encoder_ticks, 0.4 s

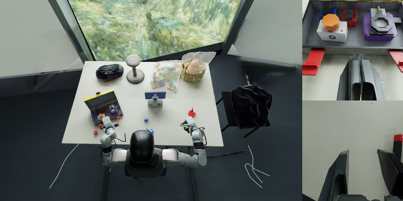R joints 4 -66 -21 -17 32 63 48, 243 -291 66, 49 27 -83, 44 -90 -2, 34. L joints -4 27 29 -38 -72 72 54, 283 283 74, 75 34 -57, 41 -91 0, 0. Camera -144 -41 1193, 47 1 -88, 1 -100 0
2098,1302,1813,1856,2411,2763,2591,34,2002,2351,2375,1619,1225,2866,2658,0

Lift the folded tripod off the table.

1912,1124,2090,2160,2335,2741,2729,33,2002,2351,2375,1619,1225,2866,2658,0
